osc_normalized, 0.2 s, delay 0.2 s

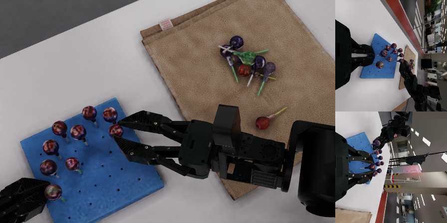R 507 -12 74, 69 70 -16, 70 -71 -9, 25. L 491 147 27, 28 -73 -62, -94 -34 -3, 0. Camera 236 38 745, 36 -19 -91, -46 -89 0

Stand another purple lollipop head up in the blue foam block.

[0.003, 0.000, -0.002, -0.003, 0.004, 0.000, 0.17, -0.003, 0.001, -0.001, -0.006, -0.005, -0.003, 1.00]
